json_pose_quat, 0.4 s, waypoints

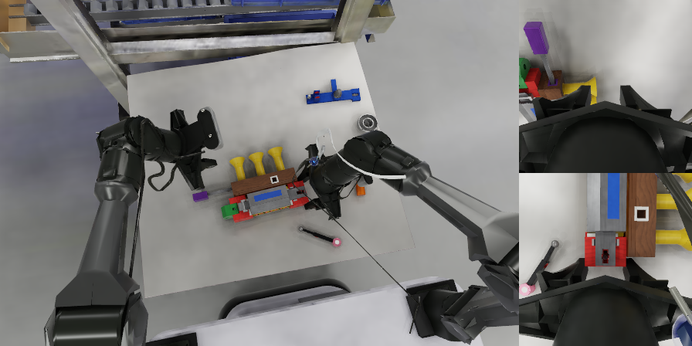R 298 -55 25, -5 35 -93, 100 6 -3, 50. L 408 144 86, 13 -44 -89, 99 11 10, 35. Camera 161 84 750, 27 -6 -96, -19 -98 1
{"right": {"position": [0.298, -0.055, 0.025], "rotation": [0.142, -0.675, -0.715, -0.113], "gripper": 0.050}, "left": {"position": [0.408, 0.144, 0.086], "rotation": [0.203, 0.658, 0.715, -0.118], "gripper": 0.035}}

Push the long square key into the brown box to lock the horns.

{"right": {"gripper": 0.008}, "left": {"position": [0.437, 0.090, 0.080], "rotation": [0.255, 0.652, 0.691, -0.182]}}
